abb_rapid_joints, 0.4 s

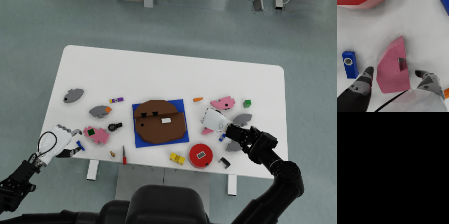R joints 75 -39 -18 71 -130 -16 13, 463 -211 23, 18 -11 -98, 53 85 0, 65, tips 20 114 191, 23 193 202, -4 127 155, -24 136 149, -45 144 144. L joints -36 102 -1 -116 90 43 -17, 296 327 177, 26 -64 -72, 94 0 34, 46, tips 7 99 201, 6 178 215, 23 124 157, 41 135 149, 59 146 140. Camera 66 -23 1223, 34 1 -94, 9 -100 2
T_ROB_R: MoveAbsJ [75.2,-39.0,-18.1,70.7,-129.6,-15.6,13.2], vmax, fine, tool0;
T_ROB_R: g_MoveTo 65.3;
T_ROB_R: Set_thumb [20.1,113.7,191.2];
T_ROB_R: Set_index [22.6,193.4,202.0];
T_ROB_R: Set_middle [-4.2,127.2,155.0];
T_ROB_R: Set_ring [-24.5,135.7,148.8];
T_ROB_R: Set_little [-44.7,144.4,143.8];
T_ROB_L: MoveAbsJ [-36.2,101.6,-0.9,-115.6,89.6,43.3,-16.6], vmax, fine, tool0;
T_ROB_L: g_MoveTo 46.3;
T_ROB_L: Set_thumb [7.5,99.3,201.0];
T_ROB_L: Set_index [6.0,177.9,214.9];
T_ROB_L: Set_middle [22.6,124.0,157.2];
T_ROB_L: Set_ring [40.7,135.4,148.8];
T_ROB_L: Set_little [58.7,145.7,140.1];

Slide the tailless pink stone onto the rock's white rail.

T_ROB_R: MoveAbsJ [75.4,-38.9,-18.2,70.6,-129.4,-15.7,13.4], vmax, fine, tool0;
T_ROB_R: g_MoveTo 26.9;
T_ROB_R: Set_thumb [17.2,118.9,190.1];
T_ROB_R: Set_index [19.5,185.9,204.3];
T_ROB_L: g_MoveTo 44.0;
T_ROB_L: Set_thumb [7.4,99.2,201.0];
T_ROB_L: Set_index [5.9,178.1,214.9];
